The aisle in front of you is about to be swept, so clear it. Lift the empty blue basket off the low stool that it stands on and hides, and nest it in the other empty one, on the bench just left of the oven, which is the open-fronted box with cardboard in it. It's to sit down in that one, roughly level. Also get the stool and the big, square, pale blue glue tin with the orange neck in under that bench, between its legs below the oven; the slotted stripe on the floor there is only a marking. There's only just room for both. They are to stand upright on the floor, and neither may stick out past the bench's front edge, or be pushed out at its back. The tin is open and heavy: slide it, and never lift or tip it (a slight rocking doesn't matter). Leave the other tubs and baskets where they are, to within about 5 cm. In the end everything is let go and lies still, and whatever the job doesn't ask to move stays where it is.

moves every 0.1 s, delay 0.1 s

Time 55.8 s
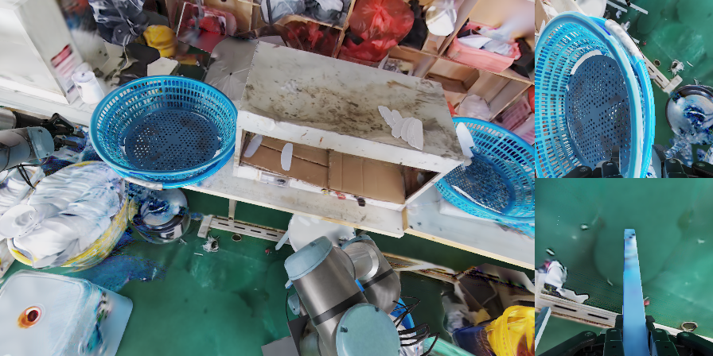C556 R588869344481585548403493475024 L373688397553575540440566455036

R502497502
R502498502
R502498501
R502498501
R502499501
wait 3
R501500502
R501500504
R502499508500501500490
R502499511
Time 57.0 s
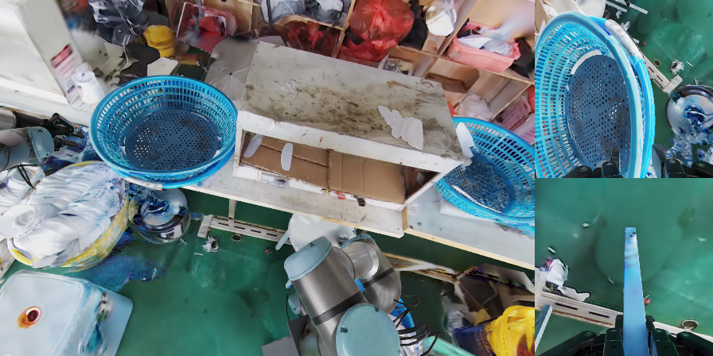C556 R589868345481585549403493476024 L373688397553575540440566455036

R502499515500502500490
R503500517500503500490
R503500519500503500490
R503500520500503500490
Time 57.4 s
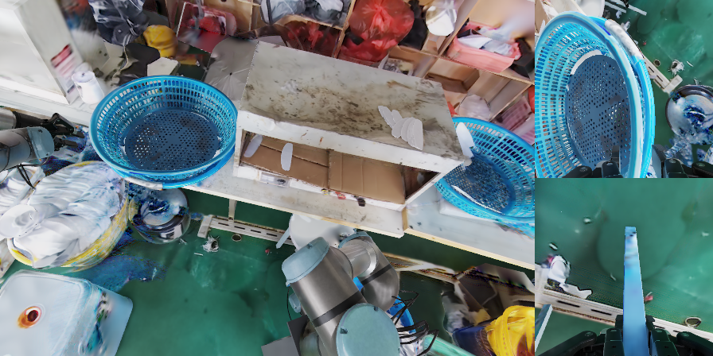C556 R590867349482585549403493477024 L373688397553575540440566455036

R503500520500503500490
R503500520500503500490
R503500520500503500490
R503500520500503500490
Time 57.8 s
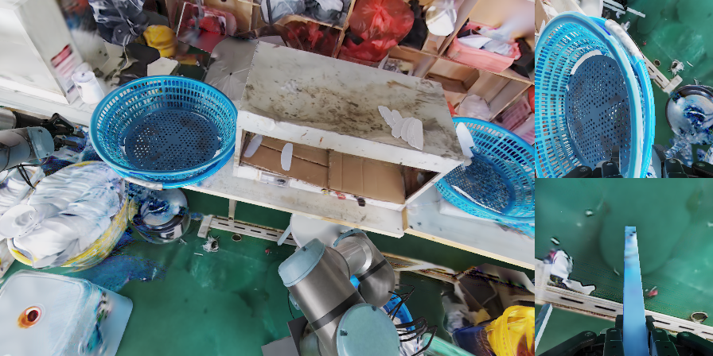C556 R590867354484585550402493480024 L373688397553575540440566455036

R503500520500503500490
R503500520500503500490
R503501521499504500490
R503501521499504500490
